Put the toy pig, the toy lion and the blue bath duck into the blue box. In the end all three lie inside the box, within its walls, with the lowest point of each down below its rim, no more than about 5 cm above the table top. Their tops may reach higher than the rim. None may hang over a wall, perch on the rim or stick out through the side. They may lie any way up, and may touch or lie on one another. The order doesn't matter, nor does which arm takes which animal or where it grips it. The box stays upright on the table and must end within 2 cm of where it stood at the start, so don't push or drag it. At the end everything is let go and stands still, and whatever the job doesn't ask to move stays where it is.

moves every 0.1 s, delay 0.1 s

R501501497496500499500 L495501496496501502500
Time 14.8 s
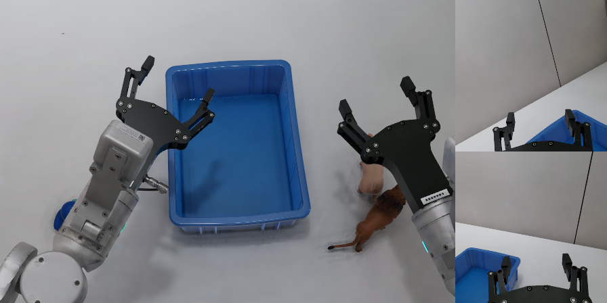C563 R544644346464497593593491535070e592652207 L487642350543493590589522460071e424650216

R502501493492499497500 L490502492492501504500
R504500487486498494500 L481501486486502507500
R505500483482498493500 L477503480481503509500
R505497481481498492500 L472499479481503510500
R505498480480498492500 L472500478480503510500
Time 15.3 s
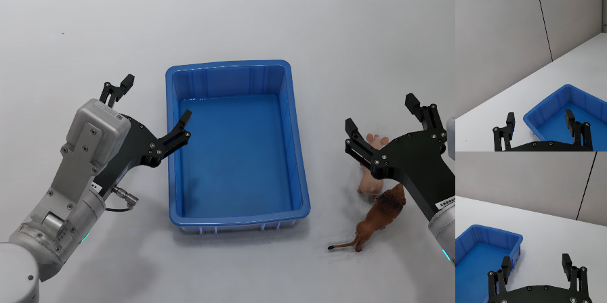C563 R546648338463528589591492540070e598649209 L478646341545526585584519450071e414644215

R505494481480497492500 L471498479480503511500
R505495482480497492500 L472497480481503511500
R506494483481498492500 L471497481481503511500
R505496483480498492500 L471499481480503511500
R508496484481498490500 L471498482480503511500
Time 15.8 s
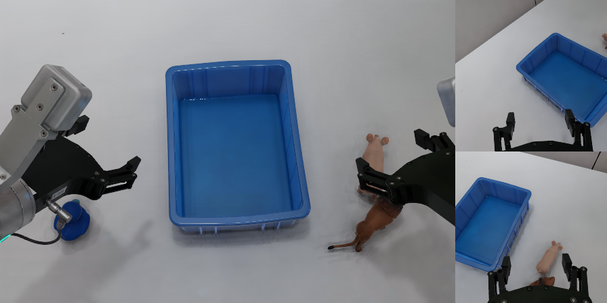C563 R548647328465562570588497547070e607640222 L464648329542565564578511438071e400629221

R512502479476498488500e560415546 L471499482480503510500
R517505476474498487500e550411545 L474498484483502509500e460419519
R522505476473499486500e539412541 L468500488485501512500e470420515
R524503481478501487500e526428532 L475499493489501509500
R523500488484502490500e516445522 L483497496493501506500
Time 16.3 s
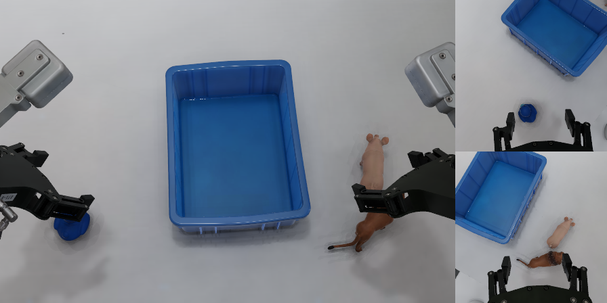C563 R548650319471584545585502552070e622617236 L453649319534586537574500433071e387603230

R516497497493502494500e507471511 L492498498497500503500
R507497502 L496498501
hold
hold
hold
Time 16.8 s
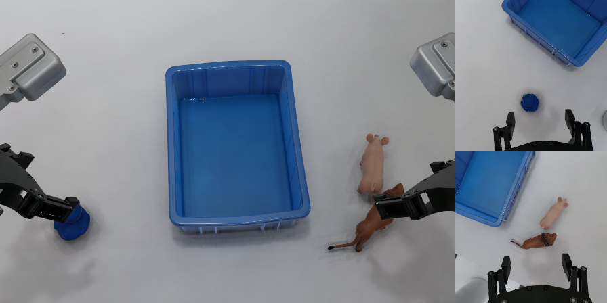C563 R552649318476588540586500551070e624606242 L451648319531588535574500432071e386597231

R500505505500504500489 L498505498499498500500
R500510509499508500489 L497509497499495500500
R498519515498515500493e492495515 L495519495499490501500
R499524521498520499500e488495521 L493527493498486501500
R500528523498522498500 L492532489497485501500e498505492
R498529524498523499500 L493533490498485501500e497500493
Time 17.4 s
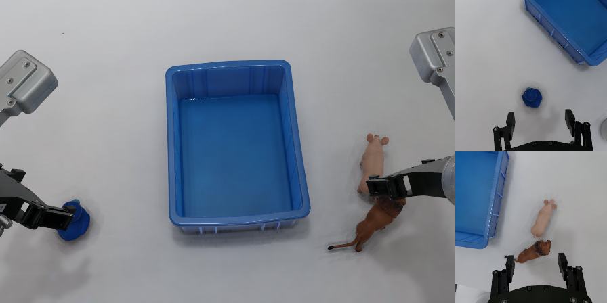C563 R553658328490589544598500522060e620606248 L448658317524589539586499449071e386600228

R497527520497520500500 L491528491498487502500
R498524517497517500500e482501519 L494523492498489501500
R499517512498512500500e489494514 L497516494498493501500
R500509509500508499500 L499511495498496500500
R499504505500504500500 L501505498
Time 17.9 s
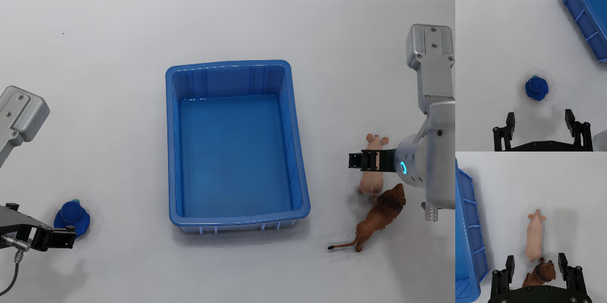C563 R552668336503591542600500494060e611609256 L445668314514591540594500465071e385601227

R499501501 L501503499e499496501
Le499496501
hold
hold
hold
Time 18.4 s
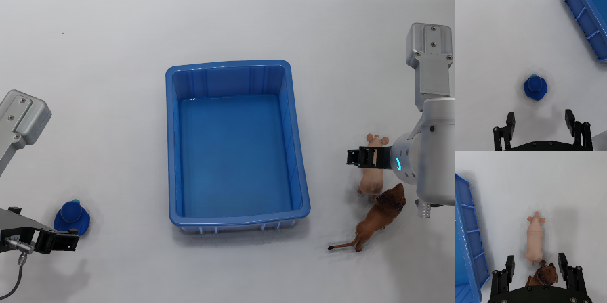C563 R552669336503591542600500493060e610609257 L445669314515591539594500465071e386601228

hold
R500507502 L501507504
R500513504 L502514507
R501524508 L506527510
R501532511 L508536512
R502533511e491502506 L508538512
R501531511e491501507 L507535511
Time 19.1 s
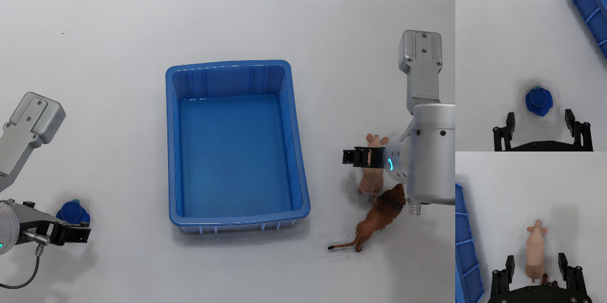C563 R552680340502591542600501493060e607611258 L447681320515590540594500466071e389605231

R503519510 L506525508
R501512506 L505517504
R500507503500501500460 L503508502500500500460
R499504500500501500460 L502504499500500500460
R499502499500500500460 L501502499500500500460e500495503
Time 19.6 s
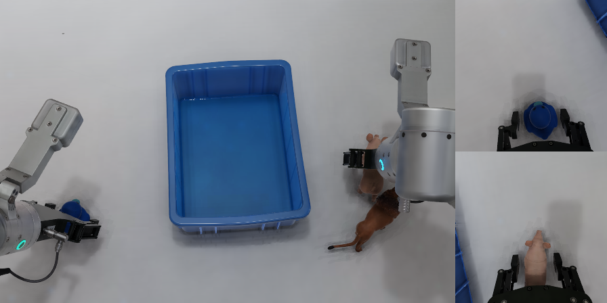C563 R553686344503591542600500492029e605612259 L448688323515591540594500466039e392609235

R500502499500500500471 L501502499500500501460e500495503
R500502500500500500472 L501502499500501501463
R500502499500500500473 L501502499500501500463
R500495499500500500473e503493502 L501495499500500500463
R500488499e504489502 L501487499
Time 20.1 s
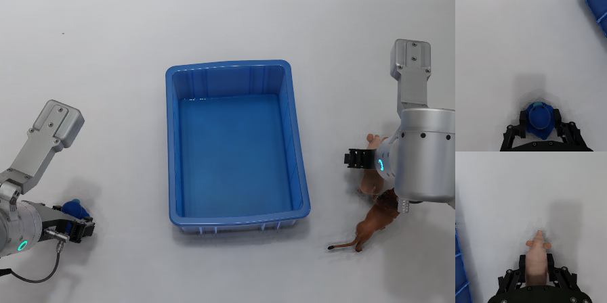C563 R553686343503591541600501492027e605610260 L448688323514591540594500466038e391607235

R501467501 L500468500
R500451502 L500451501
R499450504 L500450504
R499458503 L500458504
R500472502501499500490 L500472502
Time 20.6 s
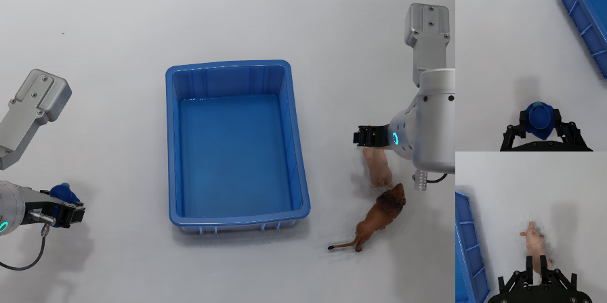C563 R553666343503591541600500492000e608604261 L448669322514591539594500466038e389602235

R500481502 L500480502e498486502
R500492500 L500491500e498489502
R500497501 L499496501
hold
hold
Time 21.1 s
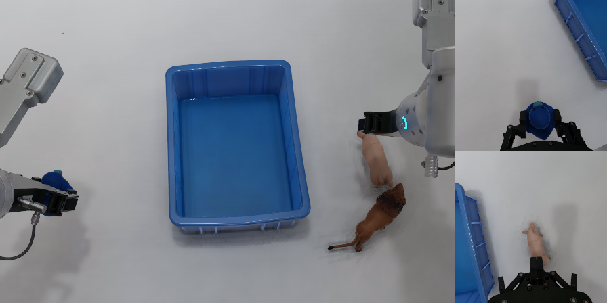C563 R553662343503591542600500493000e609602260 L448664323514591540594500466038e389598235

hold
R500504496500497500540
R501508492500493500540
R504515487500489500540
R505519483500486500530
R504516485499489500518
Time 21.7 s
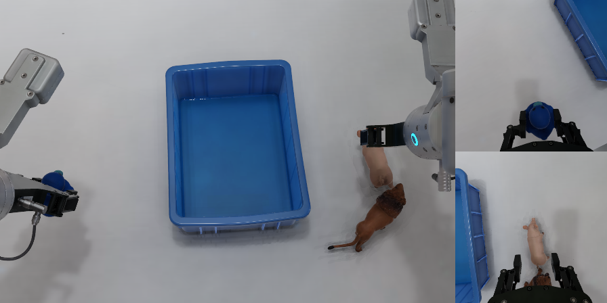C563 R554666340496590543600501508051e612602258 L448664323514591540594500466038e389598235

R502511490499493500508
R500506495500496500500
R501503497
R500502499
hold
